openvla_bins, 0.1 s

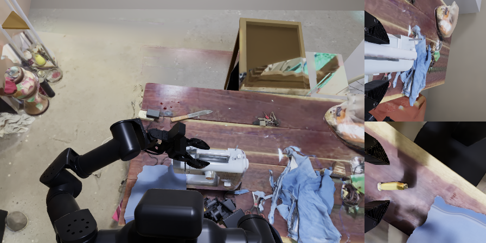R 112 396 1174, -12 33 94, -49 -84 23, 58. L 96 137 1046, 88 31 36, -6 82 -58, 60. Camera 1315, 0 -45 -89

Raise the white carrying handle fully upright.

128 128 128 128 128 128 144 126 127 128 132 130 129 144
